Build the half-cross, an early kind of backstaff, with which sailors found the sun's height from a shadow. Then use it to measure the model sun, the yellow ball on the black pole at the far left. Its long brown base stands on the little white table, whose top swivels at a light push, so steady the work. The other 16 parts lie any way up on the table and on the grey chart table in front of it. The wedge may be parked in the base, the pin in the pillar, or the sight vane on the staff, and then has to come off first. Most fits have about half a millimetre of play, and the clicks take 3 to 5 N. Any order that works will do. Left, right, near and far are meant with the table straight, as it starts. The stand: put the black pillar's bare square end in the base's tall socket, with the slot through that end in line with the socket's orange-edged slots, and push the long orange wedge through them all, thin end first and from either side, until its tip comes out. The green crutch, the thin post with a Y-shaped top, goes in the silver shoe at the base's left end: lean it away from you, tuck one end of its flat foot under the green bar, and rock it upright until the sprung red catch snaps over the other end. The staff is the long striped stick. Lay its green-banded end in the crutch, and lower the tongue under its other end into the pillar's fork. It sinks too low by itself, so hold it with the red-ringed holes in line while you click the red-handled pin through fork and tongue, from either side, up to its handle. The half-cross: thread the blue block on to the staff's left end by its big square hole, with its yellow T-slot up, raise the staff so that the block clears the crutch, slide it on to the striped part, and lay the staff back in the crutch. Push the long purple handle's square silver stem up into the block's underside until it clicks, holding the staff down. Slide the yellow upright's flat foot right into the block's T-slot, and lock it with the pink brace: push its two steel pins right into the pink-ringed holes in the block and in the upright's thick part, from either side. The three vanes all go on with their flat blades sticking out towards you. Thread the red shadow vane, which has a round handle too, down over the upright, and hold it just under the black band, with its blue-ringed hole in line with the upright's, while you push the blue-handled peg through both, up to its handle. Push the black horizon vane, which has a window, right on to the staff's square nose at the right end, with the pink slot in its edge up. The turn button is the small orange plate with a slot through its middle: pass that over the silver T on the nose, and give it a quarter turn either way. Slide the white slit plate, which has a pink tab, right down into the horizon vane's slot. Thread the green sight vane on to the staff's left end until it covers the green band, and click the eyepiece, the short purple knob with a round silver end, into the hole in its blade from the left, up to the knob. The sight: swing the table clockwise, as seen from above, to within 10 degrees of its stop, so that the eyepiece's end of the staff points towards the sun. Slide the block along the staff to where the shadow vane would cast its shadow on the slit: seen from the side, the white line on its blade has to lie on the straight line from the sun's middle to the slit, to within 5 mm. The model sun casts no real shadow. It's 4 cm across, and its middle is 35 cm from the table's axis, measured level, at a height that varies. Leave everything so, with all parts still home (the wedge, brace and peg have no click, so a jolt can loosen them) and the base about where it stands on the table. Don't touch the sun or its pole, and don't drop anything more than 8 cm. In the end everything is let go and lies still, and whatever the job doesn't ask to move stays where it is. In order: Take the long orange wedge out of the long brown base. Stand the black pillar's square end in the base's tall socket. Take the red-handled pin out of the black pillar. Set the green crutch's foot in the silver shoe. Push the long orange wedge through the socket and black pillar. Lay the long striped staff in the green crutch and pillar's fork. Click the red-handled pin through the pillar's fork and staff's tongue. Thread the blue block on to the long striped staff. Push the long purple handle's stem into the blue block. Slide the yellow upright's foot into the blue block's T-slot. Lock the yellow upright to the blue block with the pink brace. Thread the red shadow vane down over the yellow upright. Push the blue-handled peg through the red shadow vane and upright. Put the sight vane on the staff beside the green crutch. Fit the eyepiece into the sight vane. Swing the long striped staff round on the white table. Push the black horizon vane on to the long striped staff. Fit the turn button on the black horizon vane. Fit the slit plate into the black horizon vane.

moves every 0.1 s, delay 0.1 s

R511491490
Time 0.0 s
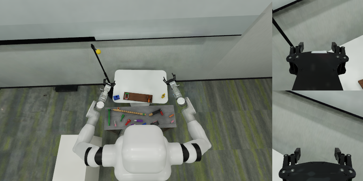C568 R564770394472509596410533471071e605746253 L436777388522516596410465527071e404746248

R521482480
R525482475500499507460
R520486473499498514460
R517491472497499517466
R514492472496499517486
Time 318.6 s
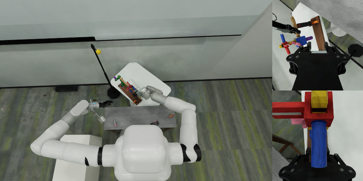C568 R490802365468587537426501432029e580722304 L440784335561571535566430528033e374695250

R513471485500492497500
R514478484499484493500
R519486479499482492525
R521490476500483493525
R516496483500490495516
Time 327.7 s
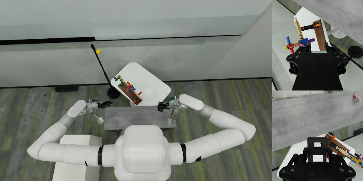C568 R543770321457590508589544491040e629683267 L442775330562572531566431528031e373692244

R498485511505489504490 L512470485499503498495
R497487510505489504490 L516470486499504499500
R497488509504489504490 L520470487498504499500
R497489508504489504490 L521471489498504499500
R497490508504489504490 L522474490499504499500
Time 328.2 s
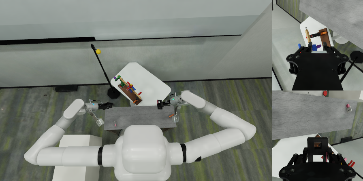C568 R541764325449586505585550513040e628683268 L449761323565572524566430528027e373690240

R497491508504489504490 L525474492499504499500
R497493507504489504490 L525475492498504499500
R496494506503489504490 L528477494498504499500
R496494506503488504490 L530479496498504498500
R496495506504489503490 L531480496498504498500
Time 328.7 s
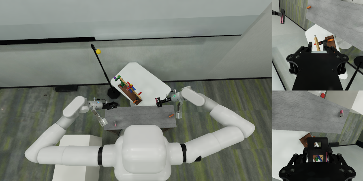C568 R539760328442581499576555534040e627683271 L462749319569571517566430527027e373690244

R496496506504489504490 L531483498498504499500
R496497505503488504490 L534484499498504499500
R497498505503489503490 L533485499498504499500
R495499504503489504490 L534489501498504499500
R495499504503488504490 L536492503498504499500
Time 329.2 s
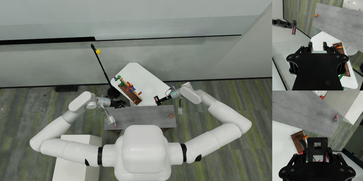C568 R537758331437577492563557552040e625683276 L479742319571570510566430526027e376691258

R496500505503489504490 L534494504498504499500e512508534
R496501505504489504490 L533498506498504499500e515511534
R496503504504489504490 L535503507496504498500
R496504503503489504490e491495513 L534505507496504498500
R497506502503489504490e490495514 L532509509497503499500
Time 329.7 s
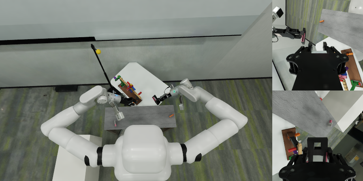C568 R535759332434573483546558568040e621684282 L496740323573569501566429524027e384694275

R498507504504488503490 L531514511496503499500
R497507504504489503490 L529516511496504499500
R496517503502494502490 L526521512497503499500
R496527502 L524525513497503499500
R497530500 L522526512496503499500
